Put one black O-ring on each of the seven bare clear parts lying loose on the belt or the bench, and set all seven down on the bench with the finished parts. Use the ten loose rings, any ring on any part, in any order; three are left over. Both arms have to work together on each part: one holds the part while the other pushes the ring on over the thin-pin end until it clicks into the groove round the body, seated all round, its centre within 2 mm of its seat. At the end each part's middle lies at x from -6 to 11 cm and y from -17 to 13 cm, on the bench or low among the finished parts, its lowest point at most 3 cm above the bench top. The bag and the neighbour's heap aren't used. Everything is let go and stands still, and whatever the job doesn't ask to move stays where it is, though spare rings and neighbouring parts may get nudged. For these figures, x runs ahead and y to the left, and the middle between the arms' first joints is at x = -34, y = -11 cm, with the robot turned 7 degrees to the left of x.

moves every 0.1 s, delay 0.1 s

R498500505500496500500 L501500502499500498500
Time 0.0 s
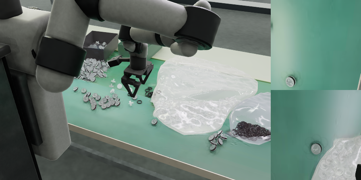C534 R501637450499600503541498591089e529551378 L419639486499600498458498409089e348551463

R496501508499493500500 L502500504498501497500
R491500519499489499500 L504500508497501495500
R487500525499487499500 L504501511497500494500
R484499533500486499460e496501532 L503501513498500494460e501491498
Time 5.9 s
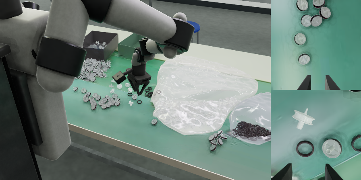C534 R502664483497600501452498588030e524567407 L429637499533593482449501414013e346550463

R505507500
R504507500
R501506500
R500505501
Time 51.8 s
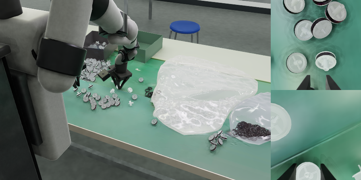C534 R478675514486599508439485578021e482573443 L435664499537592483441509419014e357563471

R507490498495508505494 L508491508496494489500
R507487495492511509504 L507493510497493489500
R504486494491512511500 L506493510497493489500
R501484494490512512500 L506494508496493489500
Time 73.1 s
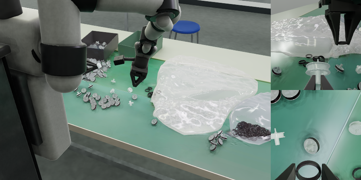C534 R497654489475597503507498600024e515550417 L458646512598493481481500402004e366601465

R467468512501503517490e507501493
R469473512501503517490e507506494
R471480509501503517490
R474487507500503516490
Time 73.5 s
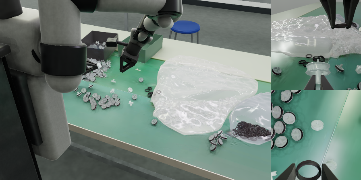C534 R482641496452587509512497599024e517550416 L458646512598493481481500402004e366601465

R474487509500503517490
R475488511501502517490
R477492511501502517490
R478496510501502517490
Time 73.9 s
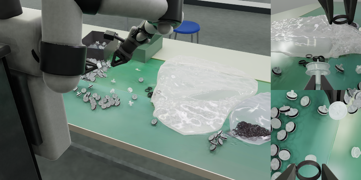C534 R473636501435575513516498599024e518556417 L458646512598493481481500402004e366601465

R480497510501502517490
R488499506500501511490
R490501505500500506490
R490500507501500504490
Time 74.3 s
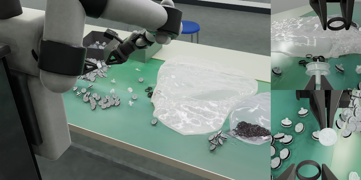C534 R469637504425565515519499598024e518562418 L458646512598493481481500402004e366601465

R489499508501500504490
R492501506
R495500506
R496500505
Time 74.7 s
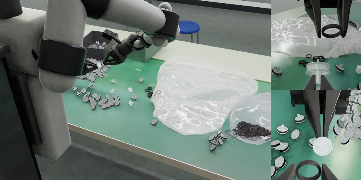C534 R466638507424562516520500598024e516565420 L458646512598493481481500402004e366601465

R495500505
R496500503
R496500503
R497500504
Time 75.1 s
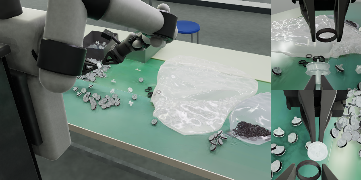C534 R464639508423562516520500598024e515566422 L458646512598493481481500402004e366601465

R497500503
R498499501
hold
hold
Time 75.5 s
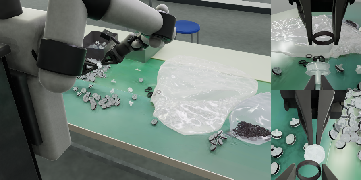C534 R464639509423562516520499598024e515566422 L458646512598493481481500402004e366601465

hold
hold
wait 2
R499501501
R498503502
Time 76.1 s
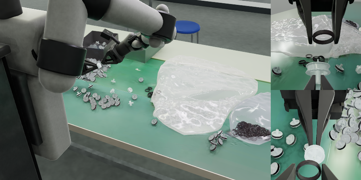C534 R464639509423562516520499598024e515566422 L458646512598493481481500402004e366601465

R497505502
R496505502
R496505503
R495505503
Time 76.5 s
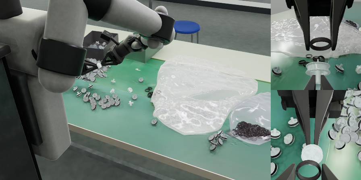C534 R463641510423562516520499598024e514568423 L458646512598493481481500402004e366601465

R496503501
R495502501
R496502501
R495502501
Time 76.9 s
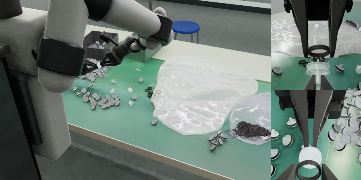C534 R462642511423562515519500598024e513569424 L458646512598493481481500402004e366601465

R495503501
R495504501
R495503501
R496502500
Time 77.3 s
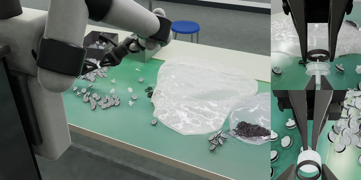C534 R461643511423561516519499598024e512570425 L458646512598493481481500402004e366601465

R497501500
R497501500
R497501499
R498500499
hold
R496502500
R492504500
R489506499
R487506497
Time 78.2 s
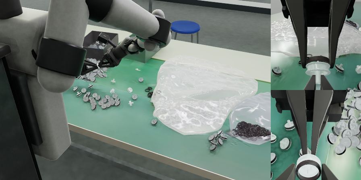C534 R459644511423561517520499598024e512570425 L458646512598493481481500402004e365601465

R487506495
R487505495
R488504495
R490502496
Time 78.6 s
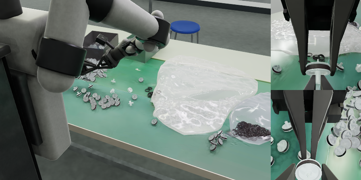C534 R458645512424562518522498598024e511571426 L457647512598493482481500402004e365602465

R492501496499497501490 L501498501
R494500497499497501490 L501498500
R496499498 L502498500
R498498499 L502498500
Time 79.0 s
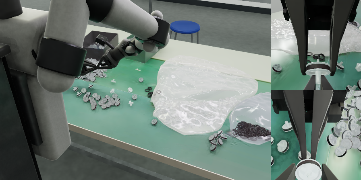C534 R458646512423562518521498598024e511571426 L457647512598493482482500402004e365602465

R499498500 L502498500
R500498500 L501498500
hold
hold
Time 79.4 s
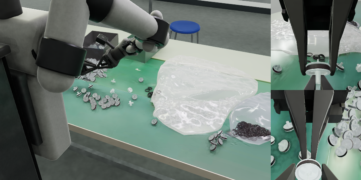C534 R458645512423562516520499598024e511571426 L457647512598493481481500402004e365602465

hold
hold
R499500499500499500519
R499500500500500500519
R499500500500500500515
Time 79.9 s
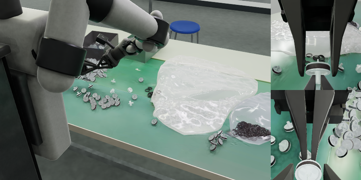C534 R458645512423561515519499598034e511571426 L458646512598493481481500402004e366601465

R502500500 L499503501
R503500500 L499503500
R502500500 L499502500
L499502500
R505497500 L498503501
R509495499 L497503501
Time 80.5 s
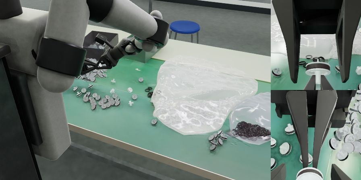C534 R457645512422561515518499598042e511570426 L458646512598492481481501402004e365601465

R518492497500502496500 L494506500502501504496
R525489495501503492500 L493508499503502509496
R534493494502505488468 L492511498504502514496
R540499493502506487468 L491510500505502516496
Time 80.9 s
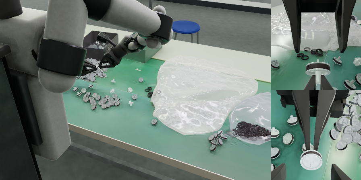C534 R462642510427566517520497598036e513567424 L456649512598500479479501402004e365600466

R534503493501505489481 L494506500505502512496
R533505492502504490500 L495508499505502511496
R534507491503504489500 L496511496505502513496
R535509490502505489500 L497509495504502512496
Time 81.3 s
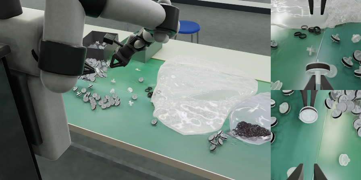C534 R474643506438575522524492597010e517560419 L454652511596519477476504403004e362593468

R536510491502506488500 L496507498505502513496
R535510491502505486500 L496510497506502516496
R527508493502504489500 L497507497504502512496
R527507495502504489500e505497491 L497505498505502512496
